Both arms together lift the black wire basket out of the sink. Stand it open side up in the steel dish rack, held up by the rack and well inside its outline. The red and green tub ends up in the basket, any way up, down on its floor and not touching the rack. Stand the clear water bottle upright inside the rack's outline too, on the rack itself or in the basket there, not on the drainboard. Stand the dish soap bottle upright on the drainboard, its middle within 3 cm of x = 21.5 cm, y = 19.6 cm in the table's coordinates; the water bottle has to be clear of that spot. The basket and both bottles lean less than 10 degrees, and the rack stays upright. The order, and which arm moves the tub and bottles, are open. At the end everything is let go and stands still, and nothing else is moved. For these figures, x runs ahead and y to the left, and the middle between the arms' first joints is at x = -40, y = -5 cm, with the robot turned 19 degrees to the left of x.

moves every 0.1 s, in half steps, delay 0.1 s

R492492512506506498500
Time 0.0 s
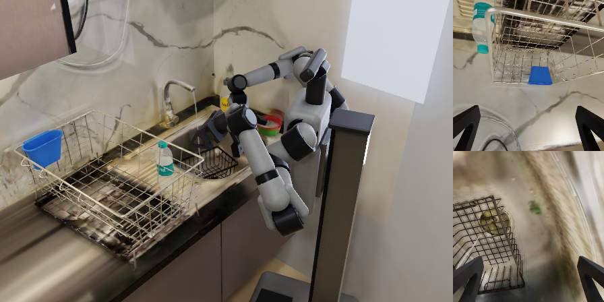C535 R513786674499600500539500408089e573708708 L477712574427563528463499407088e541731505

R487486520510510494500
R480480531516516492500
R479480534518518491500
R502480549517530489500
R522474560516540485500
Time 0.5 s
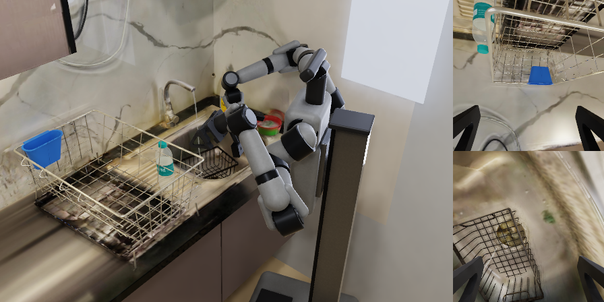C535 R512783680510599510527507404089e568700706 L477712574427563528463499407088e541731505

R550472573514550481460e513424478
R562470576513554480460e522430479
R569468576509556479463
R569472578505556481484
R569484565502548482500
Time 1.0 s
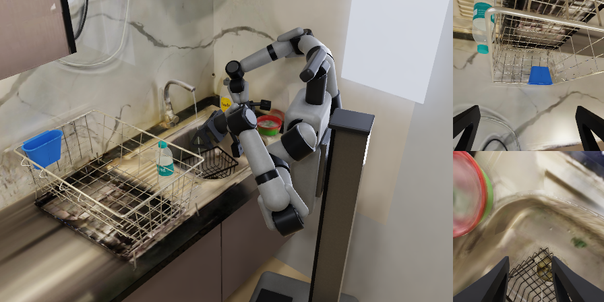C535 R529777698536593507482514403037e571685701 L477712574427563528463499407088e541731505

R560492554500542485500
R542502535500530489500
R529512525500518494500
R517510510499508496500
R509506501
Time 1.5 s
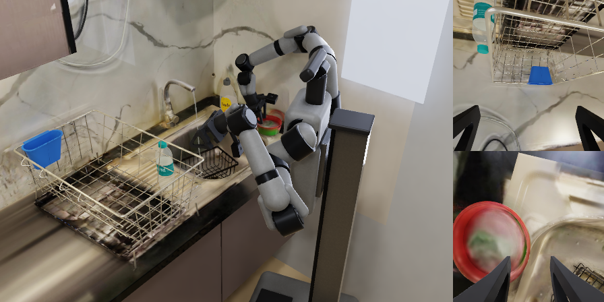C535 R537777707543590499463518409037e574683700 L477712574427563528463499407088e541731505

R504504499
R504504499
R506502500
R506502500
R504504499
R504502499
hold
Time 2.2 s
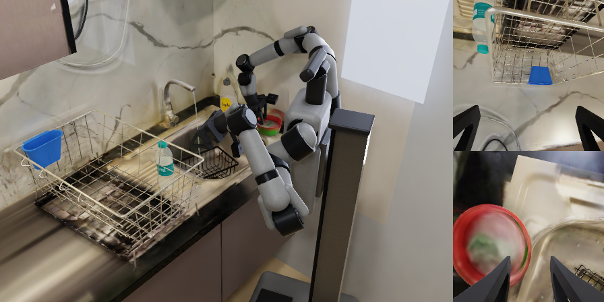C535 R538777707544590498462517409037e574684701 L477712574427563528463499407088e541731505

hold
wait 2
R502526506
R506552510
R513564506
R515558500499504498500
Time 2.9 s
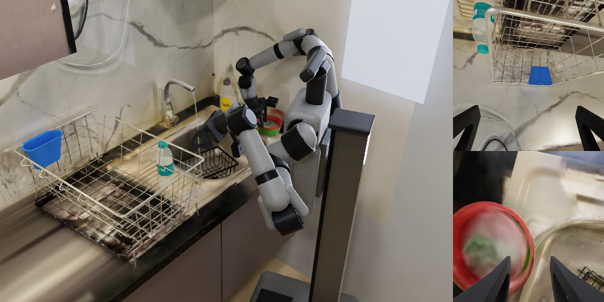C535 R539783709544590498462517409037e574687702 L477712574427563528463499407088e541731505

R504530499500502500463
R497510499501500502463
R494502500501500502478
R494500500501500502493
R494500500501500502493
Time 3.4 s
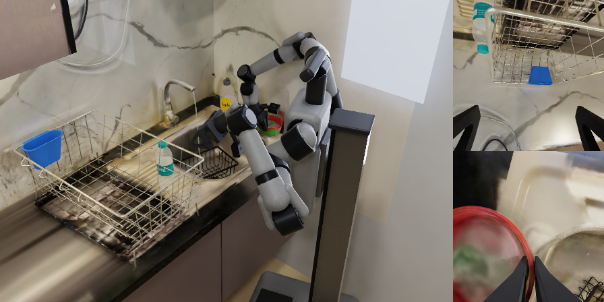C535 R541789708546589497461518410008e573690703 L477712574427563528463499407088e541731505

R496500500501500502493
R496500500
R496500500
R496500500
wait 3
R488480498501506504493
R479462495500512506493
R444452483502526516493
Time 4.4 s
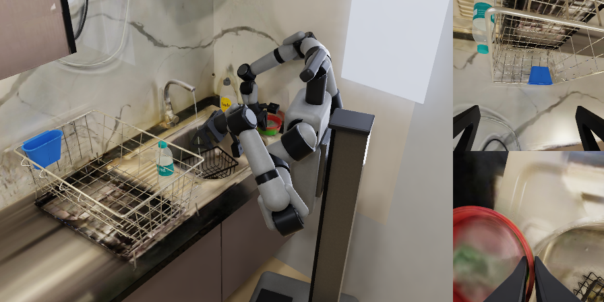C535 R539787708543590496457517411008e574689703 L477712574427563528463499407088e541731505

R418456483508540525493
R402466476510548531493
R397478472511552532493
R398490469511554528493
R400494471510556524493
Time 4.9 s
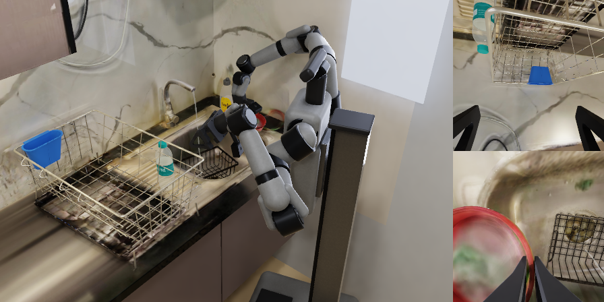C535 R515780702516598492423508437008e576683701 L477712574427563528463499407088e541731505

R411500475507558517493
R416504473503560512493
R429510478498562507493
R438514479495562504493
R448520482490562502493
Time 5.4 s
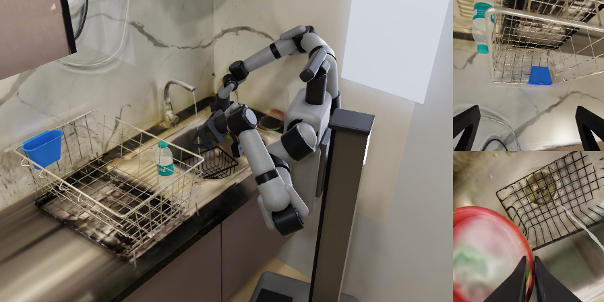C535 R492780699498600495401498489008e571683700 L477712574427563528463499407088e541731505

R455522483487560501493
R460524490486562501493
R463524498484564502493
R470528499483562505493
R473528498481562505493
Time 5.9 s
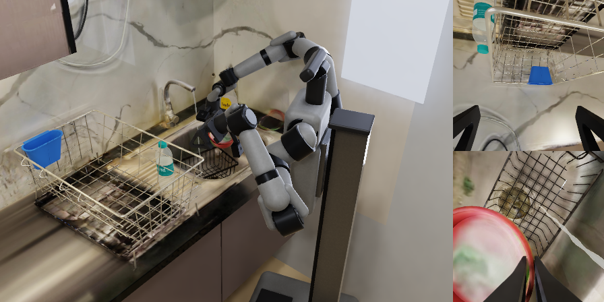C535 R480784697489599487411496545008e563690701 L477712574427563528463499407088e541731505

R474530500481562507493
R473532502482562509493e493554514
R474538500483562511493e495560515
R481544495483560511493
R486548493487552510493
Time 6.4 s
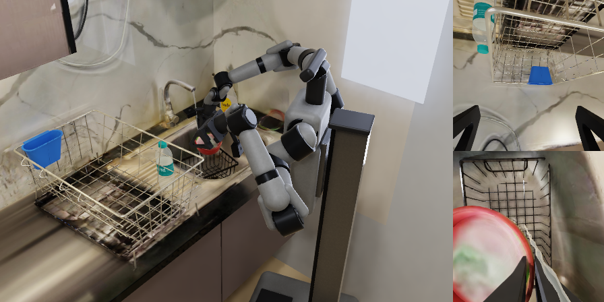C535 R471789699469594486450496586008e561701703 L477712574427563528463499407088e541731505

R481542497489546511493
R483544496491540510493
R485546500493534509493
R490568497494520507493
R495592493494510502493
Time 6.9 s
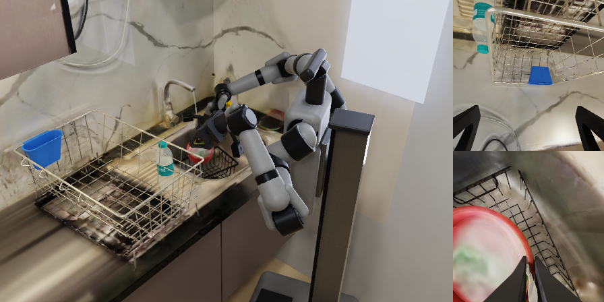C535 R467800699457590494483499599008e559714704 L477712574427563528463499407088e541731505

R500606496
R498606494
R497590493
R497576488
R496556489
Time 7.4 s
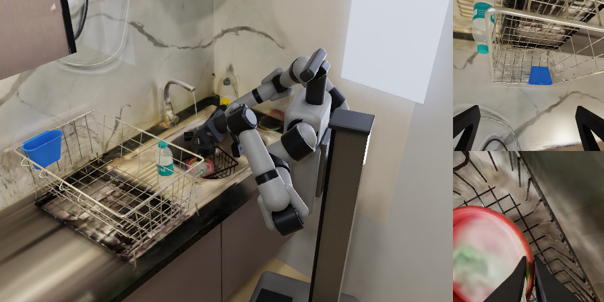C535 R468824700458590495487499599008e555727700 L477712574427563528463499407088e541731505

R494540491
R494520491
R495508493
R496502495
R497500497
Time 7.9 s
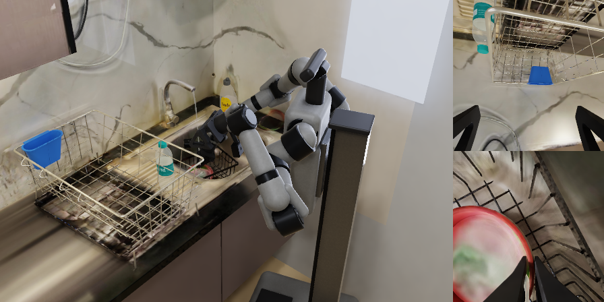C535 R467831699457590495487499599008e553732697 L477712574427563528463499407088e541731505

hold
hold
hold
hold
hold
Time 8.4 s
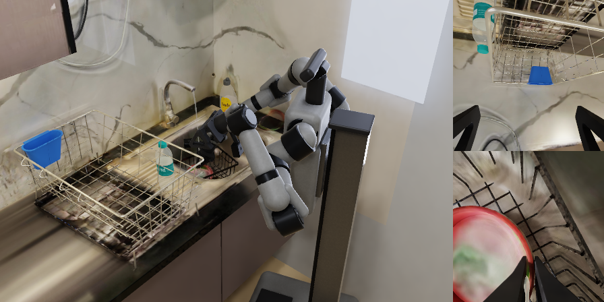C535 R467830699457590494487500599008e553732697 L477712574427563528463499407088e541731505

hold
R500500500500500500520 L487502494513504495460
R500500500500500500520 L477502490526508490460
R500502500500500500516 L457500483545512489462
L445498485556516489482
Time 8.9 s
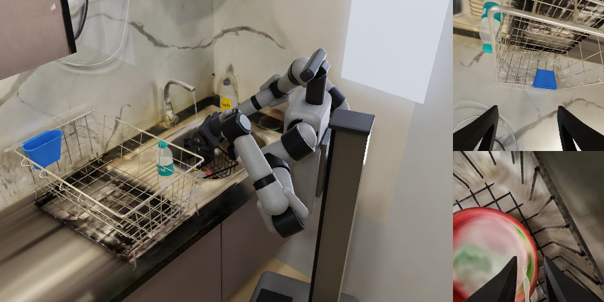C535 R467830699456590494487500599026e553732697 L474714574433563539459513410047e541734506

R500474500 L433502499561522491500
R501446502 L428498513561526497500
R503432501 L427498544553528498500
R504430511504500500500 L424492564547530499500
R530458501508488493500 L435492581530530499500e425490521
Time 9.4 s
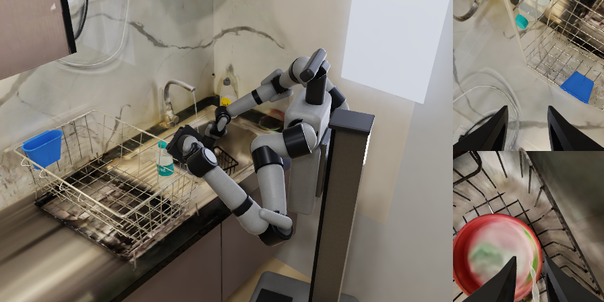C535 R466821697456589492486502599026e555727700 L456718579452539578445556438036e532746512

R551480493510480487500 L442488583518524497500e430462508
R567478474515468479500 L454492591500524496500
R576466457520458475500 L456498595493524494500
R565444440525454475510 L458494605486524497500
R560434435526452475510 L457496616481524497500
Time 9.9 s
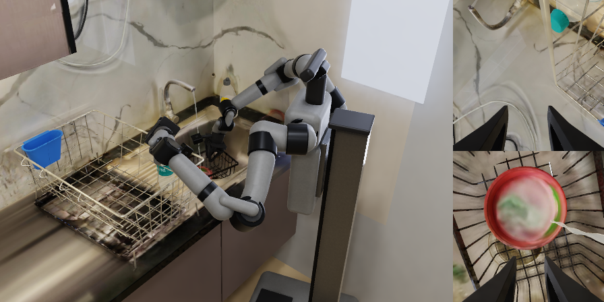C535 R482814690473596494461495592028e558716703 L443722604476536590438566457036e512736518

R545456446524462478505 L466494615477522496500
R531482458521474483500 L469488613477520496500
R518512474516486487500 L482492597477514496500
R514534481513492489500 L493500580479510495500
R503524497509498494500 L499498541488506498500
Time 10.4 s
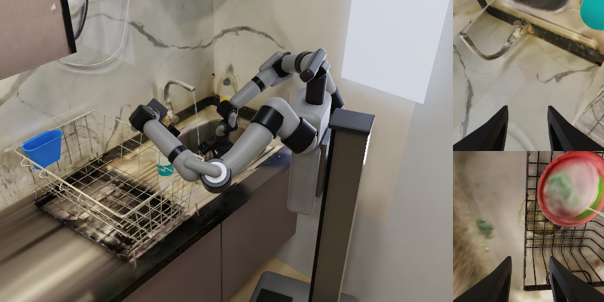C535 R491809678491599505438490578035e554709700 L436726630494556583436561454036e493719536

R505512502 L499494513
R502502506
R504502509 L497502497
R504502509 L497502497
R504502509
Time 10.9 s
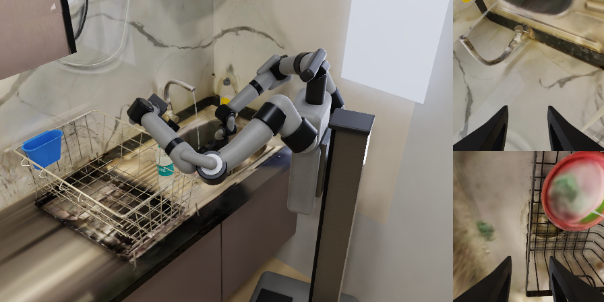C535 R491811677492599506438490578035e552712699 L437726634496558581436561454036e490716541

R502502506
R503502503
hold
hold
hold
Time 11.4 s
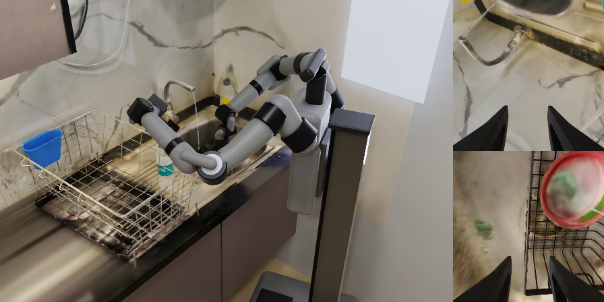C535 R491811678492599507438489578035e552713699 L436726634496558581435560453036e490716541

hold
R499518503502500499500
R498538505505502496500
R500556504505506491500 L507520512490498495500
R497562497505506491500 L515540526479498489500
R494550496504504494500 L529564551463498482500e487446544
R495538493 L532574565454496482500e483436571
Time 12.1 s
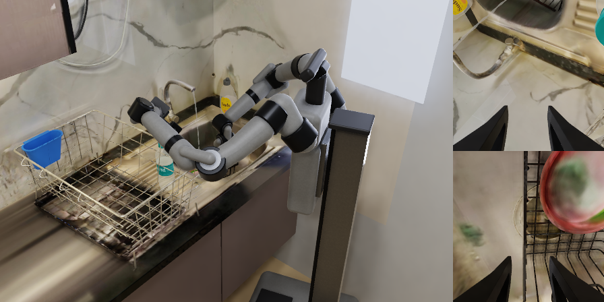C535 R492824680499599513440488579035e548720696 L439737638500572569441556442036e489711547

R496518495499502498464 L539576577449496486500
R496506495498502501464 L538576580448496488500
R493500494498502501480 L540582581446496493500
R496500495 L542586580445494498500
R496500495 L548590578455490507500
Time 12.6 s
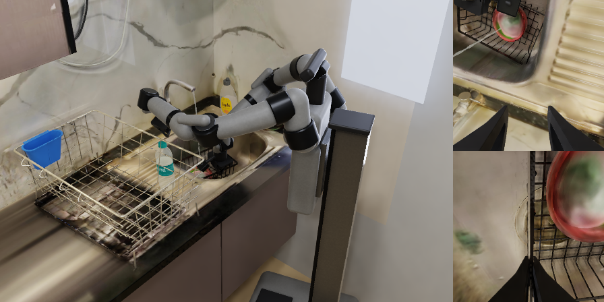C535 R492826680500599514441488580003e547723694 L448761654505597525449524418036e487703571

R495500498 L551596575465486516500e509540567
R516500507498492501497 L552602566485498521500e502566532
R538500515498486501497 L551612564498508522500
R564500526500478500497e549472532 L549620558508514520500
R580500539502474499497 L548616561516518519500
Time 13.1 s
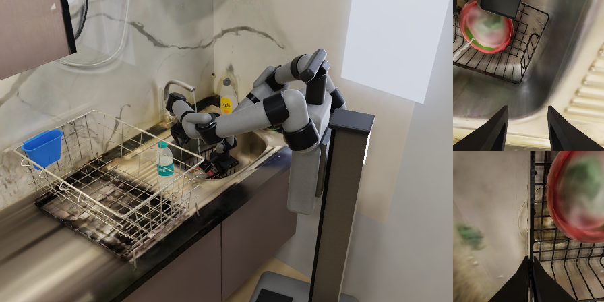C535 R495827680497599513435488575003e549720696 L456784668485598510449501414036e489712584

R585500542501474497497 L544604551516518513500e514586509
R585500542500476496497 L534598538511512506500e518582512
R566498536501480497498 L524576523509506501500
R551498527501486497497 L517556515506502498500
R527498513499492498497 L505528507
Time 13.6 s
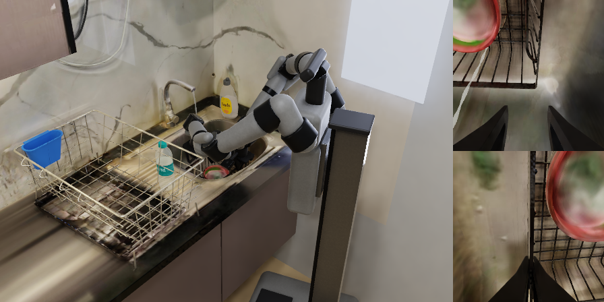C535 R513827689495599513421487559003e560712702 L463807677477595521439503421036e492728587

R514500503 L504510505
R509500501 L507502508
R508500499 L505502507
R508500499 L506502504
R506500500 L503502503
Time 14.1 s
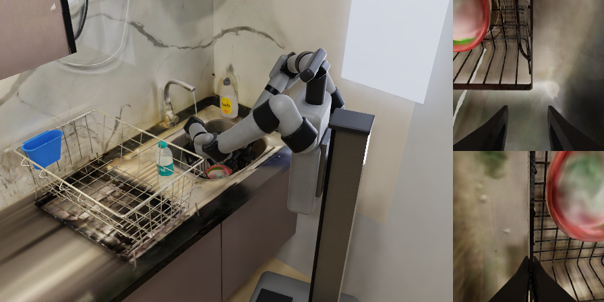C535 R515827690495599513419488558003e562711702 L463809677477595521439503420036e493729588

R506500500 L503504501
R504500499 L503502503
L502504499
hold
hold
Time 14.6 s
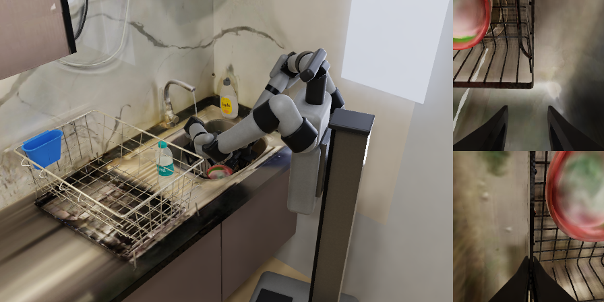C535 R515827690495599513419489558003e562710702 L464809677477595522440504420036e493730588

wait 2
L499522498
L499544498
L500568496500500500500
L504574499
L506560500
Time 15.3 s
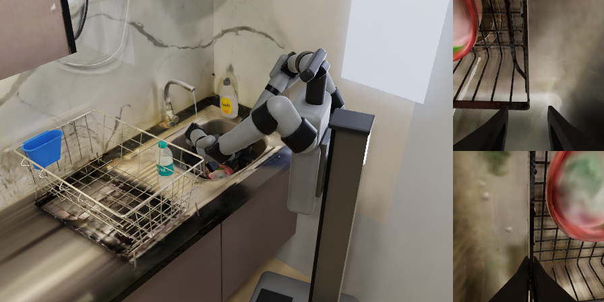C535 R515827690495599513419489558003e562710702 L463819677477595522440504420036e495733591

L506544504
L503520507502500499464
L502504506502500499464e504512499
L498494505503500501479e500508494
L498496501
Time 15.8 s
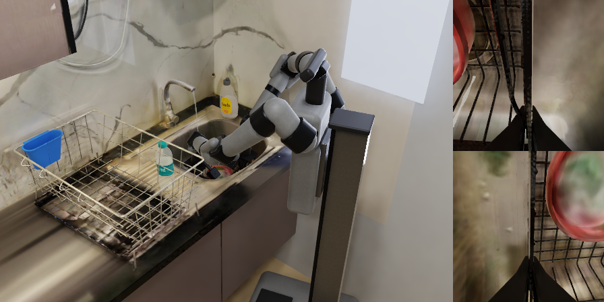C535 R515827690495599513419489558003e562710702 L464827677478595523440506420005e498737595

hold
hold
hold
hold
hold
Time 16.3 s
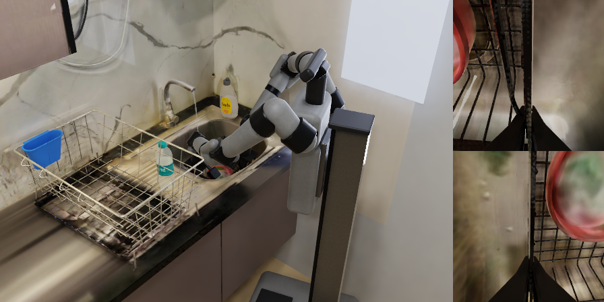C535 R516827690495599513419489558003e563710703 L464827677478595524440506420005e497737594

hold
R500480500 L497480499
R499462498 L496460500
R488430492501506502497 L485432506500508500496
R480410488501512502497 L474412510502512499496
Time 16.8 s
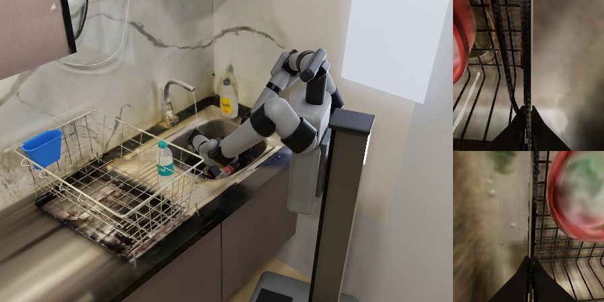C535 R517821688497599512420490559003e564706703 L465821677479595523437505422005e496734592

R472406483501516504497 L467406513503514501496
R467412483501518504497 L460410514503516501496
R477408475501514502497 L471408498502512499496
R484400470501510502497 L479400485500506500496e479466468
R491390465 L486392469e477470447
